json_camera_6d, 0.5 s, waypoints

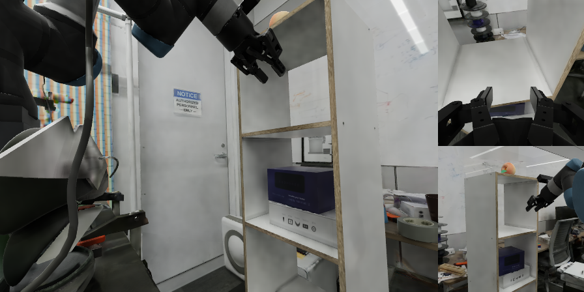R 129 -182 464, 72 57 39, 46 2 -89, 51. Camera -56, -4 -100 3
{"arm": {"position": [0.129, -0.182, 0.464], "rotation": [0.509, -0.824, 0.250, 0.465, 0.019, -0.885], "gripper": 0.051}}

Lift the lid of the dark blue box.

{"arm": {"position": [0.158, -0.026, 0.437], "rotation": [0.511, -0.821, 0.255, 0.460, 0.011, -0.888], "gripper": 0.030}}
